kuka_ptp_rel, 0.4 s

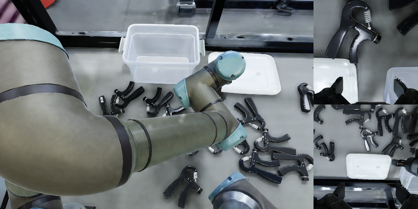R joints 44 -127 110 -95 -71 -42, 373 -373 433, 47 -2 -88, 1 100 -2, 88. L joints 30 -60 98 -144 -67 -54, 549 -168 102, 46 -2 -89, 4 100 0, 88. Camera 75 1 765, 47 5 -88, 5 -100 -2

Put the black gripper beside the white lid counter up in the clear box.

L: PTP_REL {A1 -0.91, A2 2.55, A3 -1.09, A4 -1.12, A5 0.39, A6 -0.91}
